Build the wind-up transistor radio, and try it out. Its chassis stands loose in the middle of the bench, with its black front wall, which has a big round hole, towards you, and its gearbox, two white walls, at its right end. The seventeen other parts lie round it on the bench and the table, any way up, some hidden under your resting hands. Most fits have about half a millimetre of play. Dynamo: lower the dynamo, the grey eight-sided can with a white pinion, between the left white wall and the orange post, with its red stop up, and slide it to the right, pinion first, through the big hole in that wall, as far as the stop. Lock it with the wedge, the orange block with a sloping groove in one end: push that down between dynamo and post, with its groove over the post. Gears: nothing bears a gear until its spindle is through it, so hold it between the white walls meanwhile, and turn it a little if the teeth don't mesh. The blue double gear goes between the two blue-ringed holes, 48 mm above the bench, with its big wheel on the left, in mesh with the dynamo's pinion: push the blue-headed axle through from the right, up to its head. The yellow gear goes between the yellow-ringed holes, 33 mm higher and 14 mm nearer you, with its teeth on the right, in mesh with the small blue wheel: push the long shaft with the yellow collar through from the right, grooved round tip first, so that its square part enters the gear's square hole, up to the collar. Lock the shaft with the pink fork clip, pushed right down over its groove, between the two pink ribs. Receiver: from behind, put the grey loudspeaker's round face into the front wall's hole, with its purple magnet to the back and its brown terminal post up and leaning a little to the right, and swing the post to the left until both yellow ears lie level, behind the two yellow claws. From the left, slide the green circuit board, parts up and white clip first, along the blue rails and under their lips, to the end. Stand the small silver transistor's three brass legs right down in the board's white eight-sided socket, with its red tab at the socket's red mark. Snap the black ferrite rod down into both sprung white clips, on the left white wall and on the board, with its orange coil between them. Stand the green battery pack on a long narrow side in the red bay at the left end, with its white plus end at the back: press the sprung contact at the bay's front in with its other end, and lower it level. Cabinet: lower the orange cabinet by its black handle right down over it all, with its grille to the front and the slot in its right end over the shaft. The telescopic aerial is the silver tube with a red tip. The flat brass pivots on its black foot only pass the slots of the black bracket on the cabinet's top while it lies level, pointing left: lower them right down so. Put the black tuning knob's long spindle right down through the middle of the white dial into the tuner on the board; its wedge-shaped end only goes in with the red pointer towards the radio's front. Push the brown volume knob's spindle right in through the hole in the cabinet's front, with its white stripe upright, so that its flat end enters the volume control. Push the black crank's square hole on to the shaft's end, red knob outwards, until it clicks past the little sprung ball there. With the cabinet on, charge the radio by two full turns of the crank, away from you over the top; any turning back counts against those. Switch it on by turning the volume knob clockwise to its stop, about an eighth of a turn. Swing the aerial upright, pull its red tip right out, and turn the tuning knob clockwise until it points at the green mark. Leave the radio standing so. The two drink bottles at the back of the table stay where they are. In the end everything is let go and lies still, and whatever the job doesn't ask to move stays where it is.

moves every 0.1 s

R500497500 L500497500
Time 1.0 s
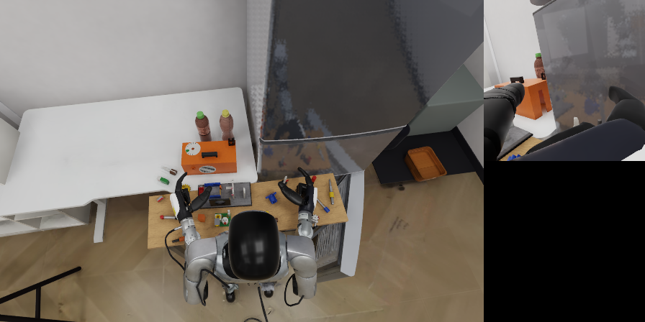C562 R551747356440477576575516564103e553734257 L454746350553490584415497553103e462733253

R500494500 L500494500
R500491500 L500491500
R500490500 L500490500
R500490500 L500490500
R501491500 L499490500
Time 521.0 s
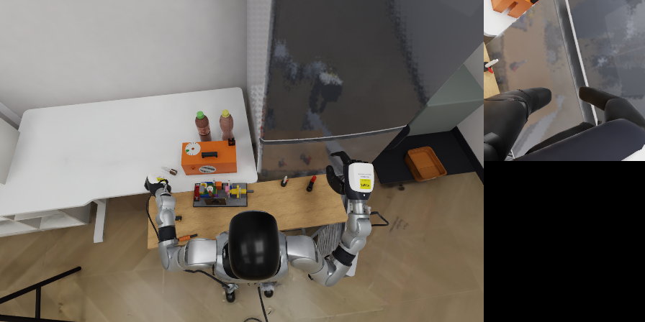C562 R578697350454543577518419556033e571729266 L409771346471595491475501597016e442729277

R494471503505494499500 L498494501
R492472502505494500500 L499493501500499499490
R490470502506493500500 L499493501
R486464503507492500500 L499492501
R490472502505494500500 L498493502501499499490
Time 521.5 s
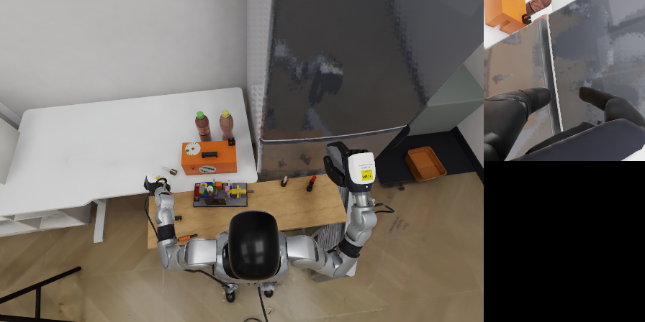C562 R571683351445537575509413549033e578725272 L409769346473596490474503596016e442728278

R489475502503493502500 L499493502
R484474502503491502500 L498493501500499499490
R480468502504490503500 L498493500
R487477502502493503500 L498493501
R485478501501492504500 L500492501500499498490
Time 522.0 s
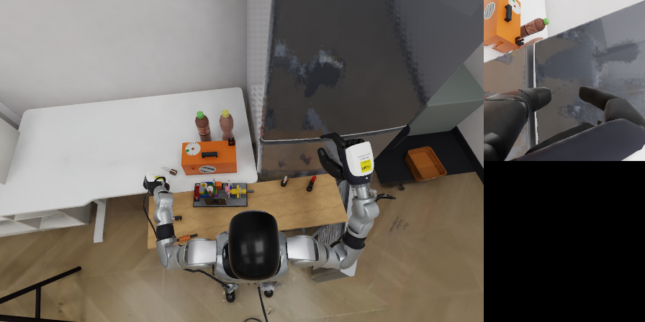C562 R563671351435531569504411545033e582720278 L409768346474596489473504596016e441727278

R480476500501490505500 L500490502500498497490
R475472500501489506500 L500488502500498497490
R484481501500492505500 L500491501
R482483500499492507500 L503484500499497495490
R477482499497490510500 L506476500497495491490
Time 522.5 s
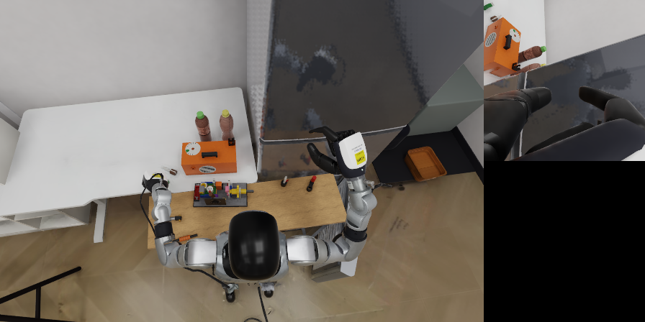C562 R552662350422526557503411545033e584715283 L410763346480597486470508595016e440726281

R477482499497490510500e506487507 L506475501497495490490
R477491499493490511500e504490504 L511473498495494487490
R477497500490490513500 L516471495493491484490
R485498501492494511500 L512478496495493487490
R489509503489496510500 L515480494494492486490e493484514
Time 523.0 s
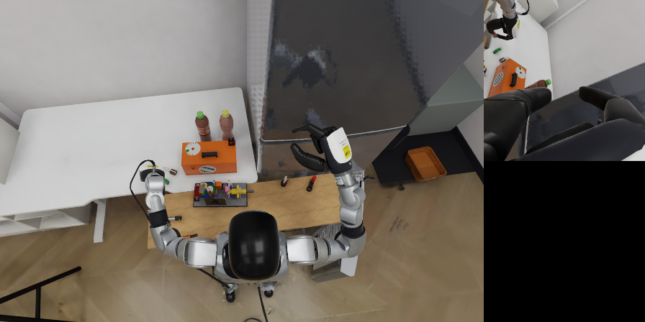C562 R540660348411519541508417555033e586712285 L416751347500598479463519591016e437721290

R491518504486498511500 L517478493493491484490e492480516
R492529504484499510500 L521475495493490482490
R496536505484502508500 L523481494493491482490
R501534505486503506500 L518485493493492485490
R504533505487505504500 L516486494493493487490e489477503
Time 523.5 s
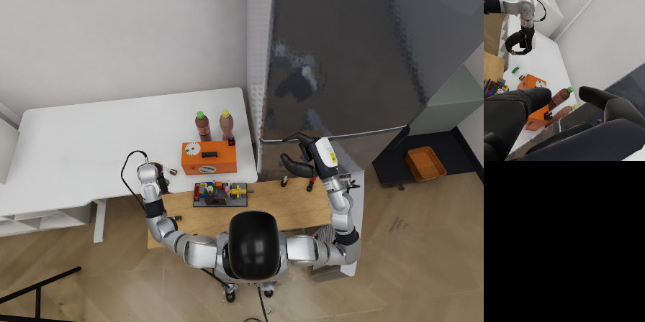C562 R535674348407518533514434574033e584716280 L423741346524593473459535584016e435713296

R506534505488506503500 L515486495494492487490
R506538505488507502500e497503476 L518487495494492486490
R507527505492506501500e499499481 L517493497496494488490
R507526503493506499500 L515493497496494489490
R506527502493506498500 L516491498496493488490
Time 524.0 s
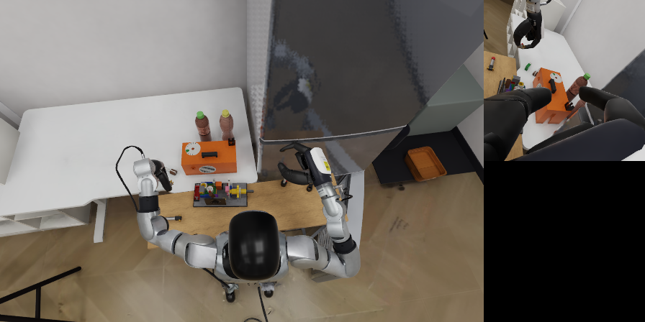C562 R535690348409523534519449584033e583717271 L429735345541586470458547578016e431704296

R507536502491507496500 L517487497495492487490
R508528503493507496500 L514491497496493489490
R506529503494507496500 L516492496495492487490
R502533502494508495500e510465477 L519490497495491485490
R497532499495506494500e515452479 L518488497495491485490
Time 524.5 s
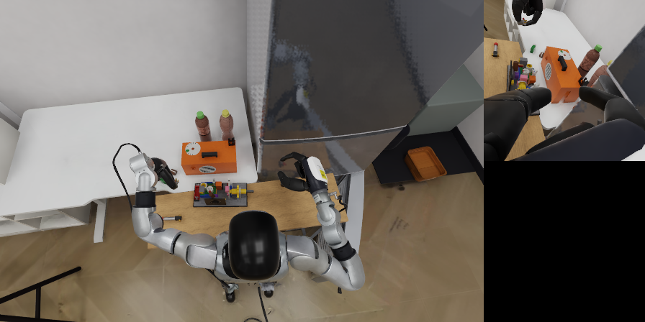C562 R537707348415535538525462589033e584712263 L436730344557576470460558571016e429696296

R481523496501501496500e517448496 L519490497494491485490
R474513498506499500500 L520490497494491485490
R471514496506497500500 L519490497494490485490
R474510495505498500500 L523490497494489483490
R476508494505498500500e506474536 L527488497493488480490
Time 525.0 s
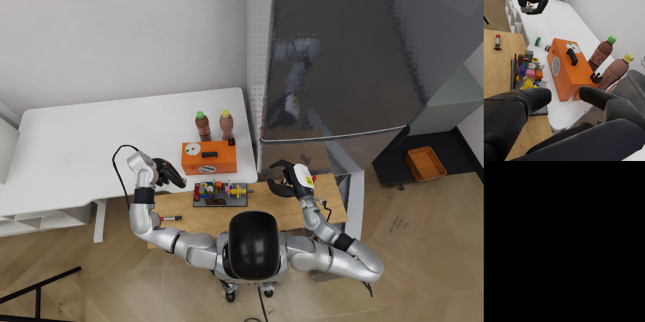C562 R527717347415538538522461589033e589696267 L446726343575559471466572561016e429691297

R490501490505498504500e502476516 L530487497493487479490
R508494489506499509500 L531488497493487478490
R525491487509499510500 L529490498493488480490
R532483490515498509500 L527490499494489481490
R529488488513497507500 L521490501496491485490
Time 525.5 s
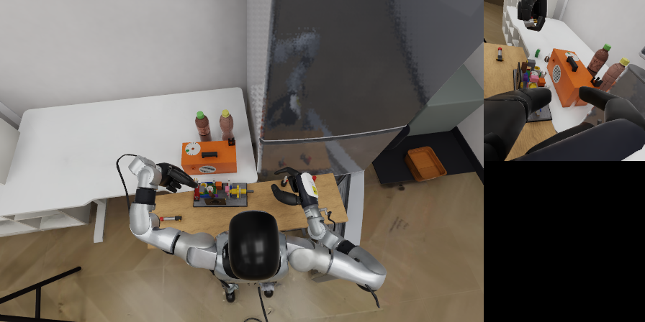C562 R534718341411522541530462587033e588694263 L457723341592534479479585548016e429691296

R517504481512495507500 L520492500496492485490e498496494
R507518475512495509500 L521492501496491485490e497495493
R502528472509496511500 L521494498495491484490
R489536472505496509500 L521495499495492485490
R478537475504496507500 L519493501497492486490
